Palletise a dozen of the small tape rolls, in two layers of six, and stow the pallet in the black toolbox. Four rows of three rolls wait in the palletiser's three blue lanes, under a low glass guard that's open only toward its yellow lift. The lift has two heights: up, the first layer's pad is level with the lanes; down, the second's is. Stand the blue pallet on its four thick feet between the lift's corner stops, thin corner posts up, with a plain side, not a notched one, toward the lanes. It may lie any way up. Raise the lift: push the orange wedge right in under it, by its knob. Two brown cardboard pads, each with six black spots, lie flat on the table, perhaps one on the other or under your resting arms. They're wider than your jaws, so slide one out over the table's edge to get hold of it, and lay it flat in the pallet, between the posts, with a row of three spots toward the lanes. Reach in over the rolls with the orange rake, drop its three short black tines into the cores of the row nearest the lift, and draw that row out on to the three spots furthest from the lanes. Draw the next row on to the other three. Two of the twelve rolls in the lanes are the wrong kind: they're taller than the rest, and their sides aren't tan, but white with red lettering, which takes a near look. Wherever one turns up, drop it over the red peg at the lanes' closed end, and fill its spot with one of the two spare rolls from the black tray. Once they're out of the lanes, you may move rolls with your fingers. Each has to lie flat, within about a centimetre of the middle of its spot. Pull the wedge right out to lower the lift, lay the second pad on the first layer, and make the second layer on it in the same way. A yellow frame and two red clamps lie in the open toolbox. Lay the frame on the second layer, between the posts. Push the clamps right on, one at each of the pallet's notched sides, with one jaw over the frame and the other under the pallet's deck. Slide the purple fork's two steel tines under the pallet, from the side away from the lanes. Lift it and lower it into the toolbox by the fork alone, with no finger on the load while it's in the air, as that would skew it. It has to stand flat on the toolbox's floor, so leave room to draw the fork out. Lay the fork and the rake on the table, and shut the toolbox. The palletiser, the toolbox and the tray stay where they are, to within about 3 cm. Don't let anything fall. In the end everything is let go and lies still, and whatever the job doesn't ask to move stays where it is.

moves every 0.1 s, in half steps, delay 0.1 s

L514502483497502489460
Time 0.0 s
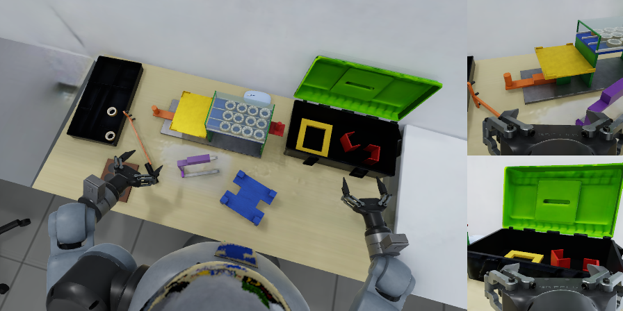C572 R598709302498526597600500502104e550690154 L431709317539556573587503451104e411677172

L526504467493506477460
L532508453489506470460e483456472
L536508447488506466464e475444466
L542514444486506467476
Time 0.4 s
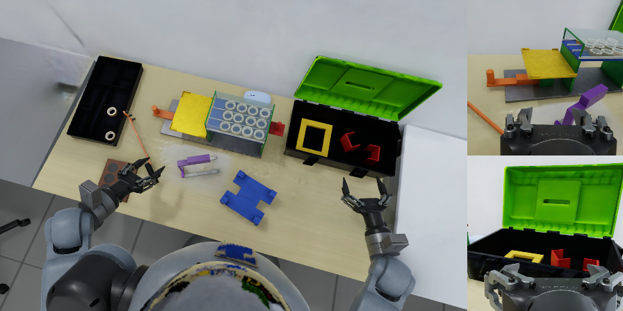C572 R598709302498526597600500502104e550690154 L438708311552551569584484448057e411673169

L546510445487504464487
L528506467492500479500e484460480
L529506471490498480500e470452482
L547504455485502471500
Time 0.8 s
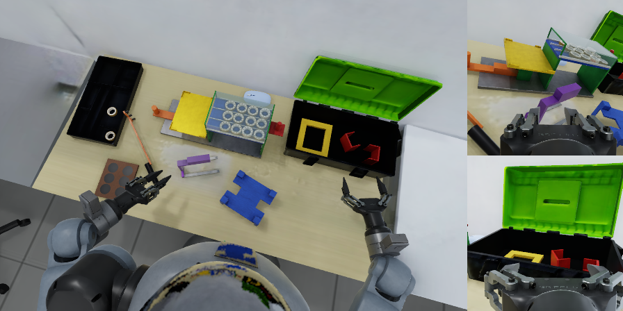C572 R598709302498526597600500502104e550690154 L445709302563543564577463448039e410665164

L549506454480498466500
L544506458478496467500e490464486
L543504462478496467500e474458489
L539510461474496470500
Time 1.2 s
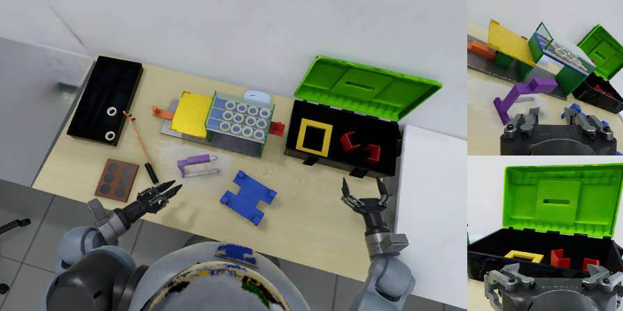C572 R598709302498526597600500502104e550690154 L455708294572535560566439456039e408659161

L536510466473496473500
L533510469471494473500e477474499
L531512472471496473500e460470506
L532516467472500475500
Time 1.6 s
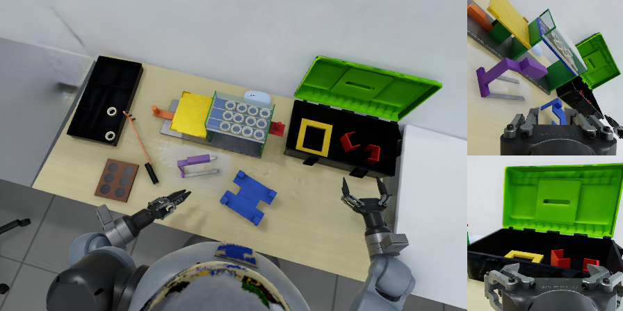C572 R598709302498526597600500502104e550690154 L463709288577530556552419472039e405655161

L533518471471500473500
L536520475471500473500e466496519
L541524475473502473500e448500530
L547530467475508472500
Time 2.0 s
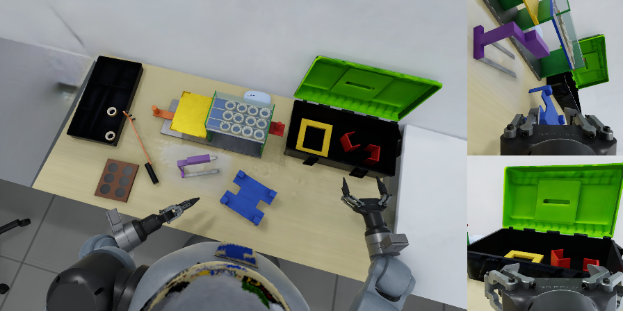C572 R598709302498526597600500502104e550690154 L471712282583525550534406490039e400654164

L554532471477512473500
L554530478482512476500e455532551
L543524483489510483500e448520551
L535524483492510488500
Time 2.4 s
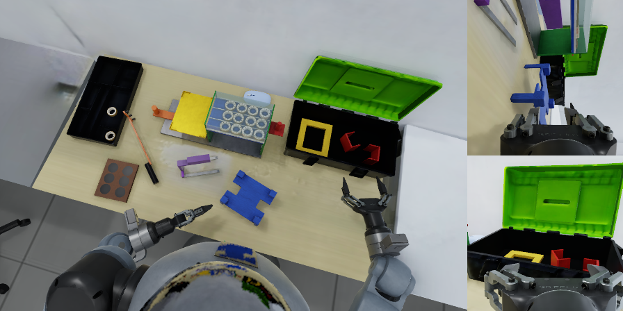C572 R598709302498526597600500502104e550690154 L481717277590515541516401502039e392659171

L532518488495510489500
L528516490497508490500e462514547
L521512492498506494500e451502552
L518512490497506497500
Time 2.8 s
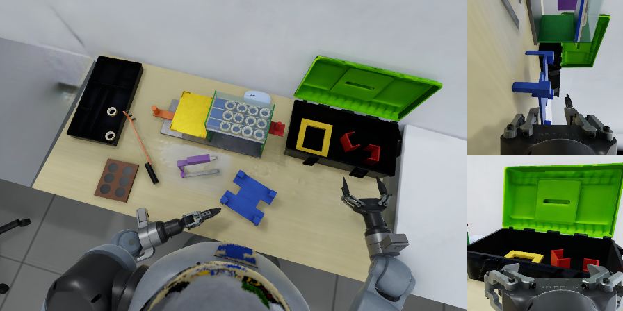C572 R598709302498526597600500502104e550690154 L488720275593509535508400505039e386663180

L515508494499504496500
L511508497499504496500e466500541
L510508497497504497500e457496552
L510508493498506499500
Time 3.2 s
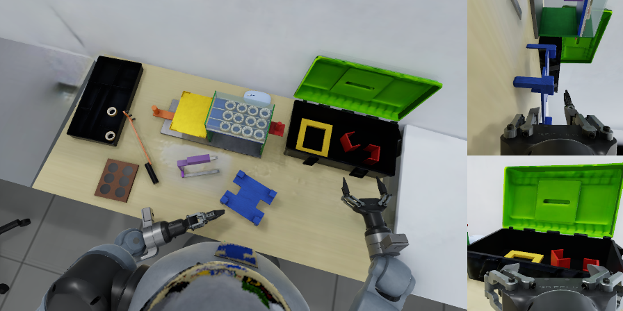C572 R598709302498526597600500502104e550690154 L490722274594507532505400506039e380664187

L510506493
L510506497499502498500e473498542
L506504498e472496540
L501504496
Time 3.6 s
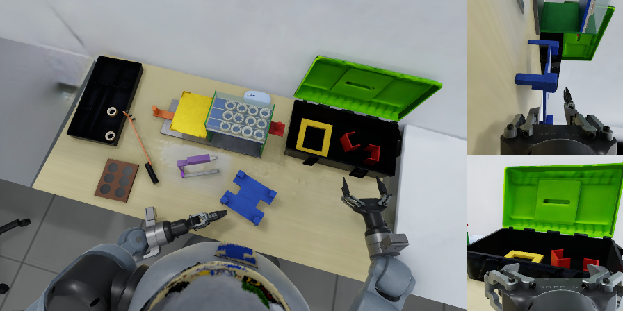C572 R598709302498526597600500502104e550690154 L492723273595506530504400507039e376664193

hold
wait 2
L519502507
L537502512
L530498510e493516531
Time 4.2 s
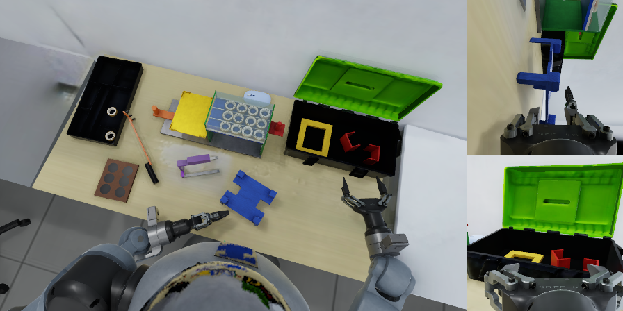C572 R598709302498526597600500502104e550690154 L495724273595507530505400507039e375664195

L525496507e486510538
L526502505
L527498507
L521498508
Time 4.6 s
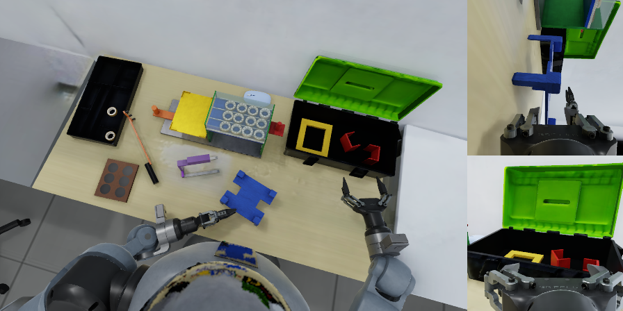C572 R598709302498526597600500502104e550690154 L500724275595506530505400507039e375668200

L519498507e495510526
L516498506e490506530
L513500502
L511500503
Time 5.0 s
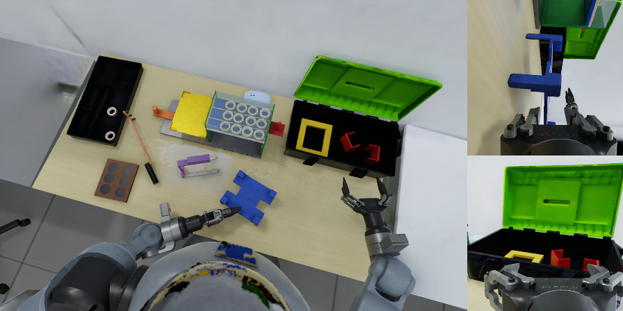C572 R598709302498526597600500502104e550690154 L504724276595506530504400507039e375670203

L512500505
L512500505
L507500504e498504513
Le494500514
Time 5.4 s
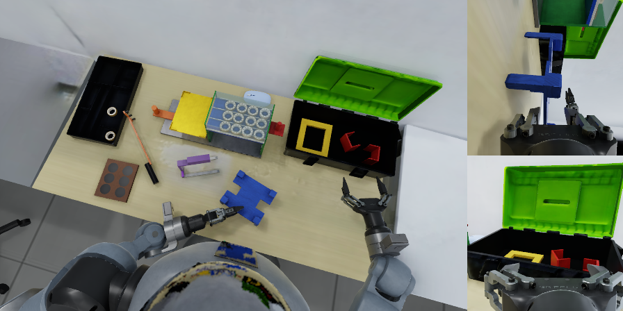C572 R598709302498526597600500502104e550690154 L506724277595506530504400507039e376671203

hold
hold
hold
hold
L500500500500500500462
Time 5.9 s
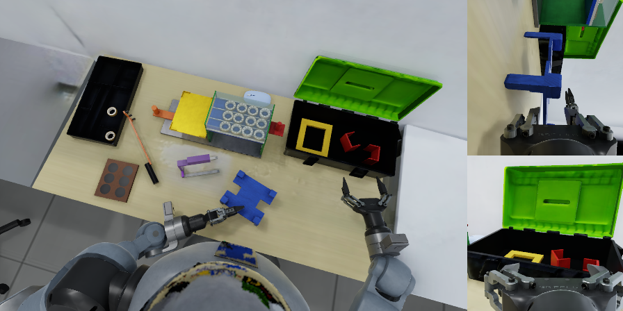C572 R598709302498526597600500502104e550690154 L506724277595506530504400507039e375671205

L500500500500500500462
L500500500500500500474
L500500500500500500493
hold
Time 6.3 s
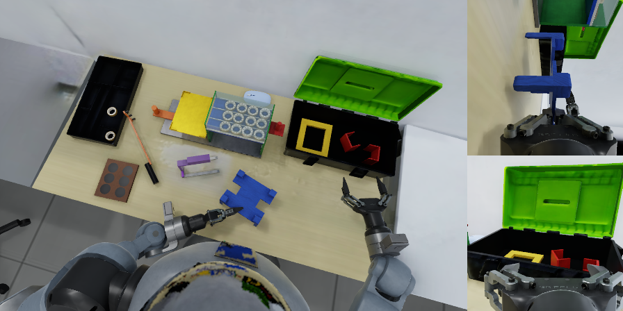C572 R598709302498526597600500502104e550690154 L506724277595506530504400507005e375670205

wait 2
L494458502502500501496
L488418502507500502496
L467400508521500506496
L443406513529500514496
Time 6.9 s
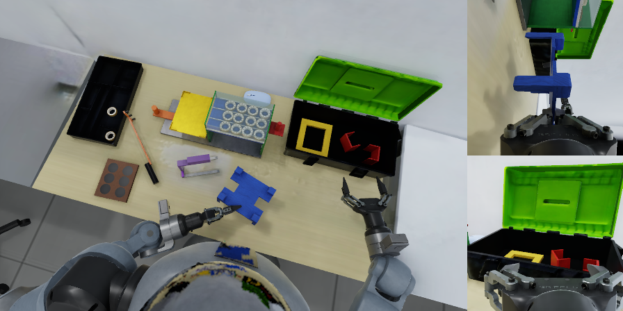C572 R598709302498526597600500502104e550690154 L503714278595507530507400502005e370663205

L433414520534500517496
L438418523534500517496e467398493
L438428531532500517496e482414480
L439430539534500517496
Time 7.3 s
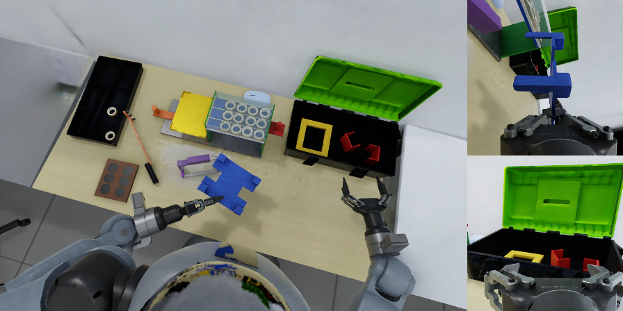C572 R598709302498526597600500502104e550690154 L489698283594512533519404479005e361643205

L442438549535500519496
L443442555535500519496
L448446557535500519496
L449452561535500519496
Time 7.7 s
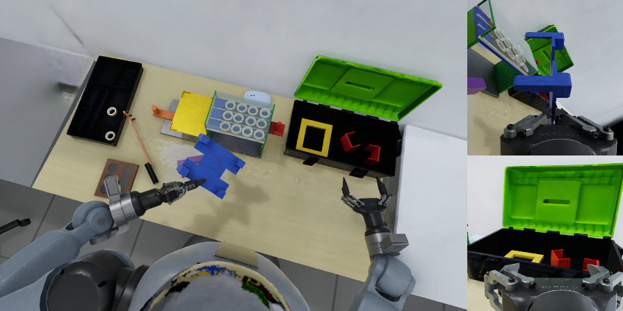C572 R598709302498526597600500502104e550690154 L477685294592515537532416455005e361633201

L455460557532500517496
L458468556530498516496e506514492
L469476543522500512496
L469476545522500512496
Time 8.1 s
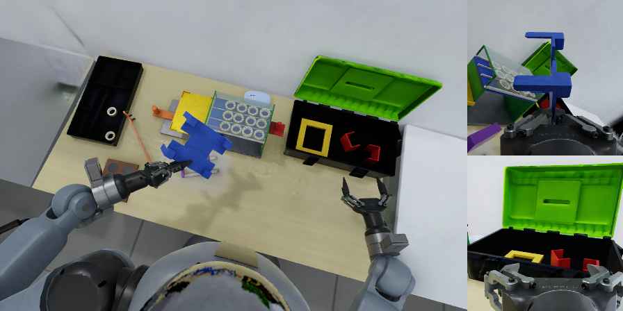C572 R598709302498526597600500502104e550690154 L469678305590517540541433438005e362634199

L466476554528500517496
L473480543520500513496
L476482545522500512496
L470482555529502519496
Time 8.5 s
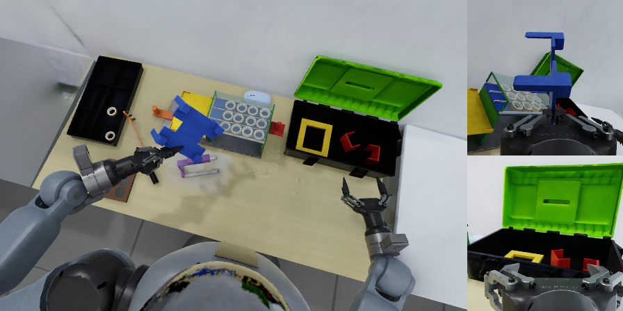C572 R598709302498526597600500502104e550690154 L463674314588519543546448428005e361636202

L477486542520500513496
L477488542522500512496
L472490554529502519496
L469488564533502521496
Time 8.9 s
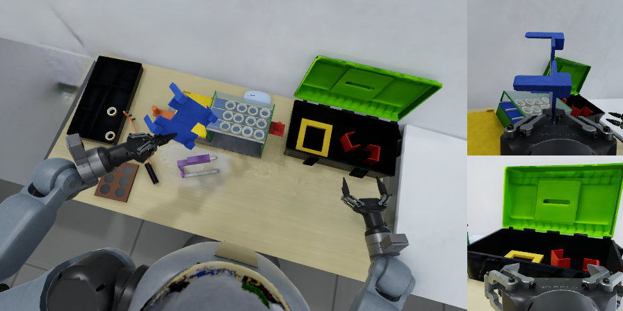C572 R598709302498526597600500502104e550690154 L458671324586521546550467420005e359637207

L469490564533500521496e492512536
L472496559533500521496e494510535
L473498558533502521496
L475504556531502520496
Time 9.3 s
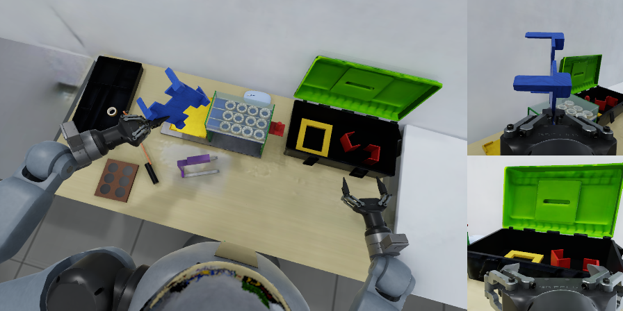C572 R598709302498526597600500502104e550690154 L453670336583523550552497415005e357639215

L475506556531502520496
L478512552532502522496
L480512552532502522496
L482516545530502522496
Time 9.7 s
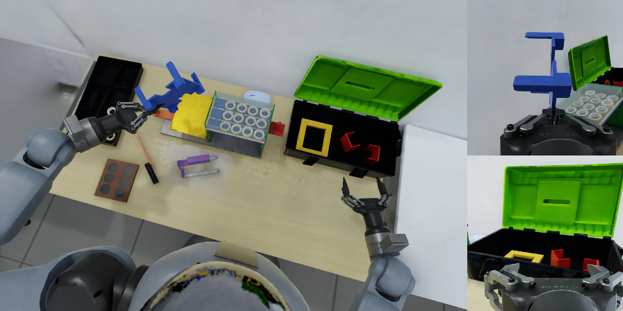C572 R598709302498526597600500502104e550690154 L449672347581524554548525416005e356637223

L482518545532504522496
L485520542532504522496
L483524541530502522496
L486526536530504522496
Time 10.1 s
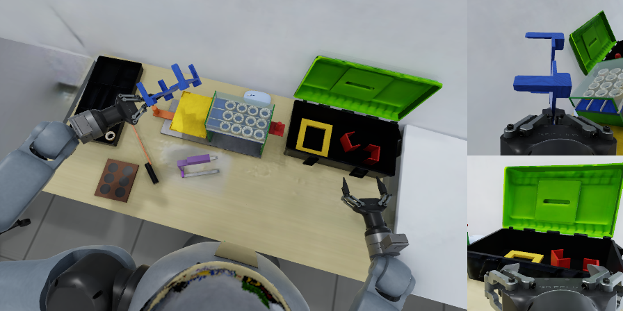C572 R598709302498526597600500502104e550690154 L446676355579524557539552424005e355635231

L488526535532506522496
L489530533532506522496
L488534529529506521496
L491534526529506521496e501488539
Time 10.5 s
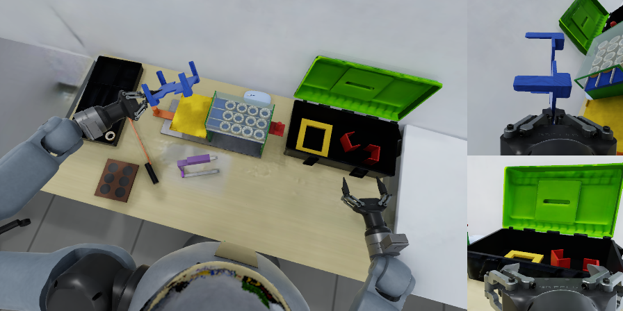C572 R598709302498526597600500502104e550690154 L444681362578523559525574438005e355631240

L490536524531506520496e503484545
L494536521533508519496
L493540519531510520496
L493540512530510518496
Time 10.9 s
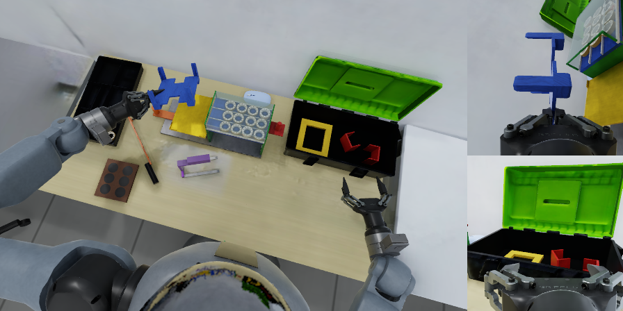C572 R598709302498526597600500502104e550690154 L444688366578520559510590457005e356626251

L492544509530512518496
L494546502529514514496
L496544499530518510496
L496536493528522502496
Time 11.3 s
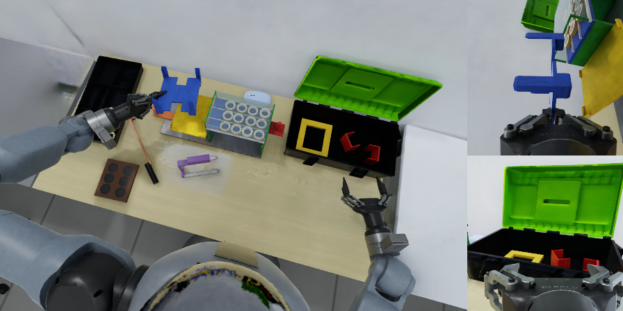C572 R598709302498526597600500502104e550690154 L444695368582513555498598480005e363616271

L494526493528522496496
L501530496518514497496
L507534496506506500496
L511526495504504499496
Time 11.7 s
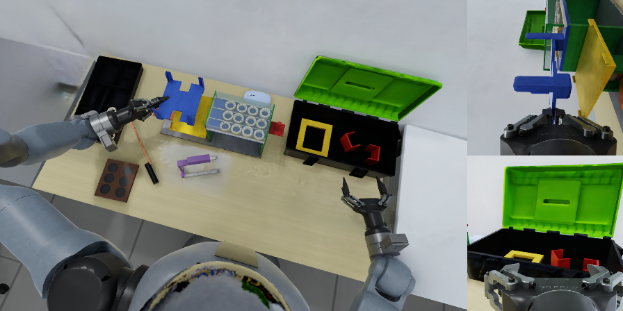C572 R598709302498526597600500502104e550690154 L445700366589504545498600496005e372620287

L511518495
L510516497504502499496e503520503
L508510498e500520500
L504510499
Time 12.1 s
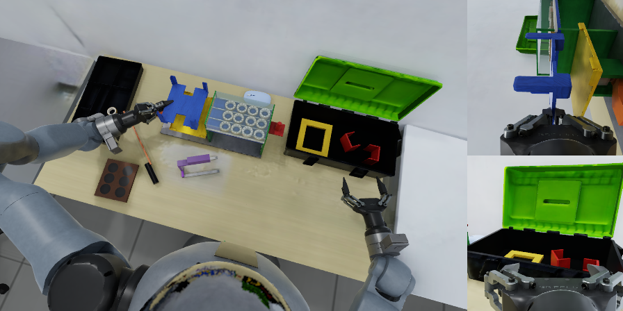C572 R598709302498526597600500502104e550690154 L447704365590502543499600498005e375623290

L504508499502502499496
L506508498
L506510498502502499496
L504506499
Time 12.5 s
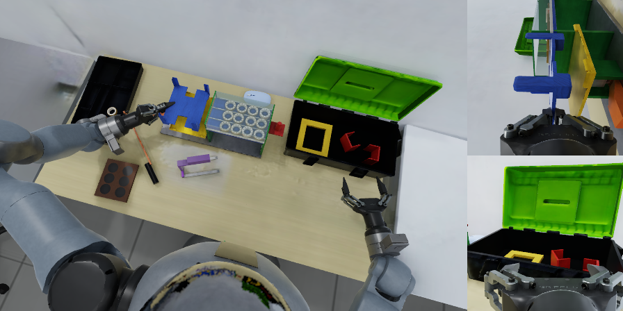C572 R598709302498526597600500502104e550690154 L448706364591501542499600499005e376625291

hold
hold
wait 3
L506504498
L512508498502500499496
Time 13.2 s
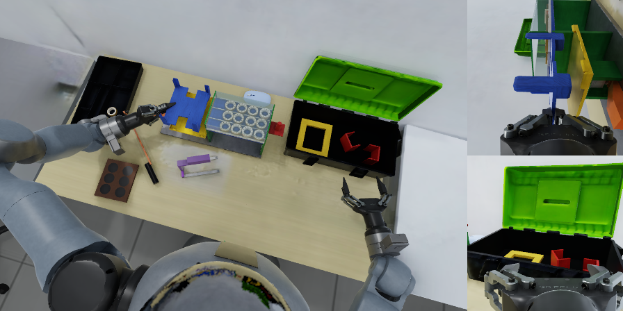C572 R598709302498526597600500502104e550690154 L449707364591501542499600499005e377626292

L519510494
L519512494
L517512495
L511508497
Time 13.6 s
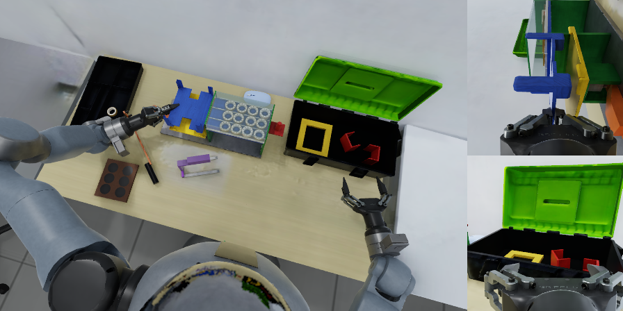C572 R598709302498526597600500502104e550690154 L452708364591500542500600501005e378627293

L508506498
L508508498
L509510495
L505510496
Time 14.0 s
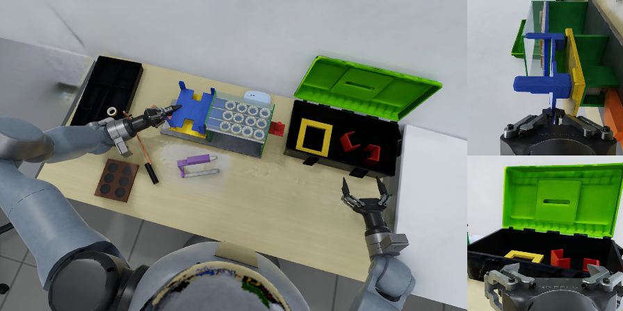C572 R598709302498526597600500502104e550690154 L454710364591500542500600500005e379628294

L502512499
L500510500
L500506500
hold
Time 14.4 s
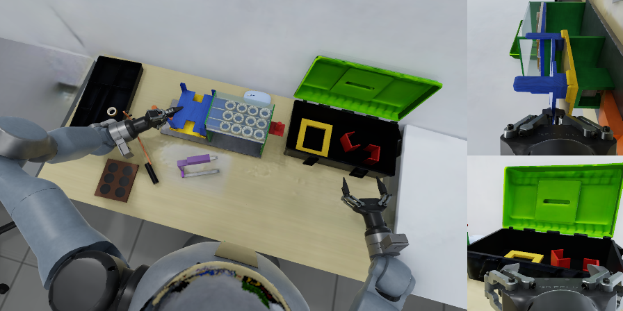C572 R598709302498526597600500502104e550690154 L454712363591500542500600500005e380630295

hold
hold
L500502500502500499540
L500502500502500499540
L499506498499502502534
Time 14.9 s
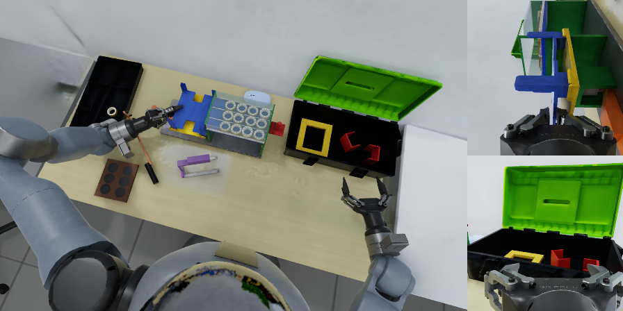C572 R598709302498526597600500502104e550690154 L454710364590497543502600502020e380630295

L501522489495504506516
L502530485494504508508
L501532483494502508506
L501532483494502508506
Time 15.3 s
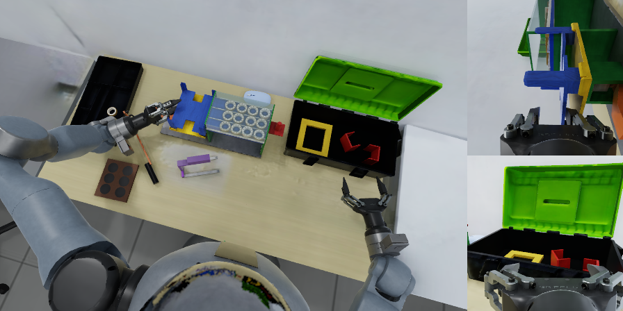C572 R598709302498526597600500502104e550690154 L454707366590495543504600504039e380630295

L501532483494502508506
L491532478494504508505
L482530474494504508505
L454530466492502509505
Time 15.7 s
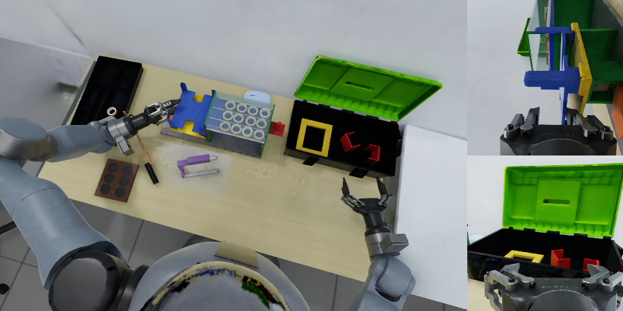C572 R598709302498526597600500502104e550690154 L453707365590496543503600504040e379629294

L434530459490500509505
L426522462490500507500
L453510497481496512500
L469502530472490517500
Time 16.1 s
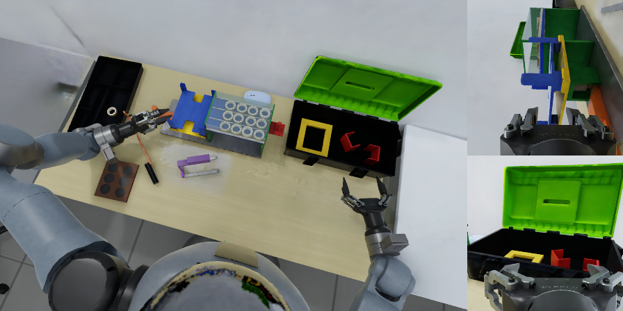C572 R598709302498526597600500502104e550690154 L441713359590505543496600496045e375627290

L489490541469490515500
L494494537467490516500
L496494537469492515500
L498494534470492517500
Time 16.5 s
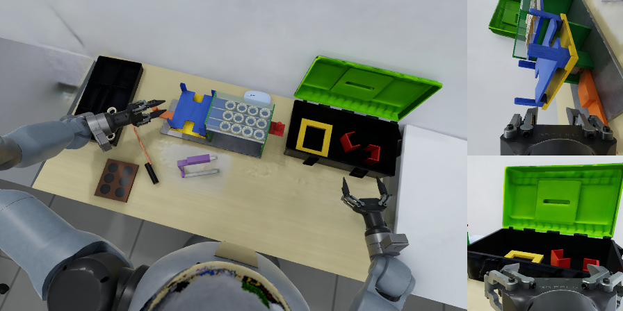C572 R598709302498526597600500502104e550690154 L438714367584528546484594471045e370618283

L495496531470492517500e493466483
L493494525469492515500
L489496520470490517500
L490496516468492520500
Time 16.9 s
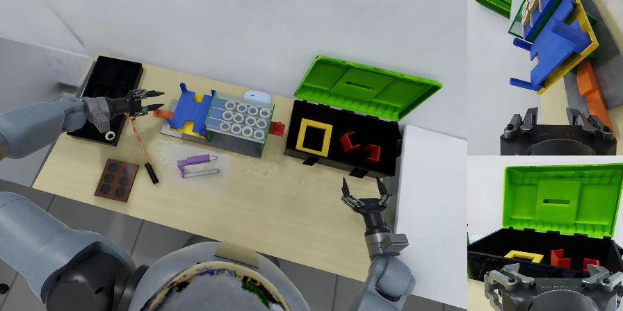C572 R598709302498526597600500502104e550690154 L435714374576550542476582448045e369610282

L490496509468492518500
L485498506470492519500
L480502502468492520500e516474512
L480500502468492520500e517482514
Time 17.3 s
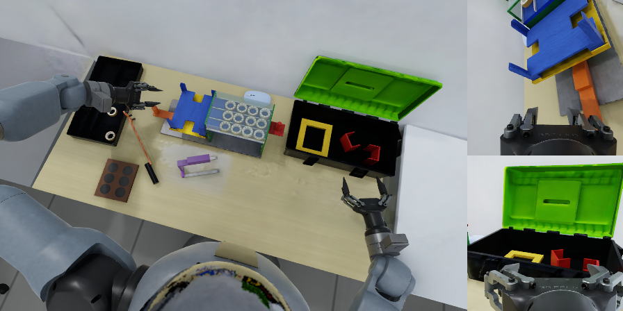C572 R598709302498526597600500502104e550690154 L432715375565569532470562428045e374601286

L482498503470490517500
L481498499470492519500
L475500495470492519500
L473502493468490520500e529494527
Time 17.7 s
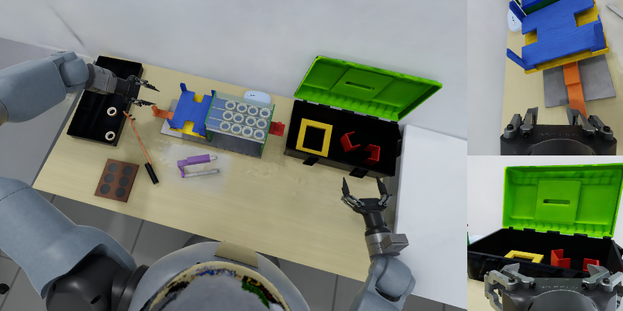C572 R598709302498526597600500502104e550690154 L429715375553583518468539414045e380597290

L472504492470492519500e526502526
L479502494477492515500
L482502495481494512500
L485502492484496509500
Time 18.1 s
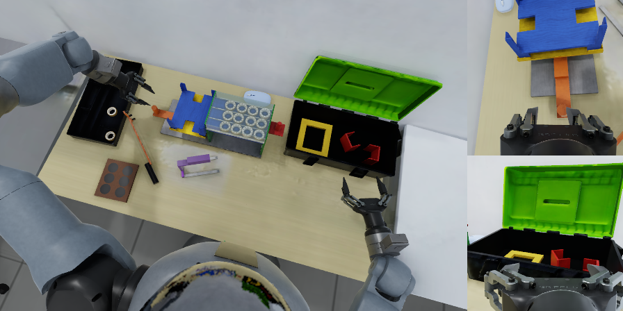C572 R598709302498526597600500502104e550690154 L424715372541591503470517406045e386596296

L486502496486496510500
L488502493486496508500
L488502495488496508500
L486502496488496508500
